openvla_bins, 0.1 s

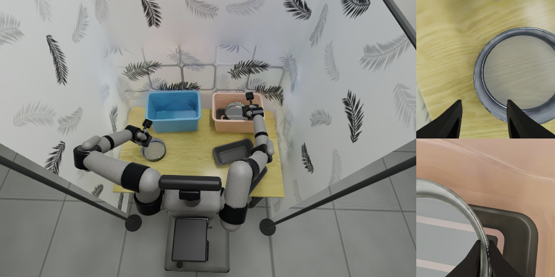R 245 -185 1416, -13 -20 97, 98 -15 10, 7. L -369 13 1275, -11 15 98, 93 37 4, 40. Camera 1275, 2 -47 -88

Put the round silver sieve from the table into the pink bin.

128 129 129 128 128 128 0 128 128 128 128 128 128 114
